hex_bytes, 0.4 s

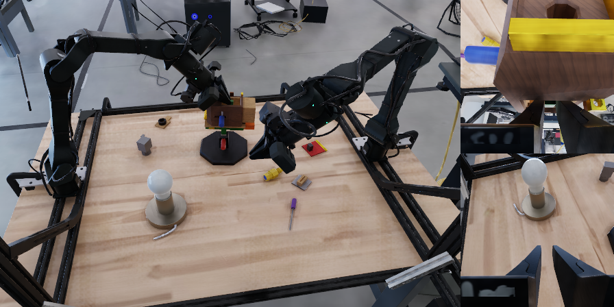R 55 517 544, -77 64 -4, 3 11 99, 10. L -8 531 791, 69 72 -1, 2 0 100, 10. Camera 726, 0 69 73, 100 0 0

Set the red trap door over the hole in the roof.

800800800800800800E3780C7FB80680580A7FCB10
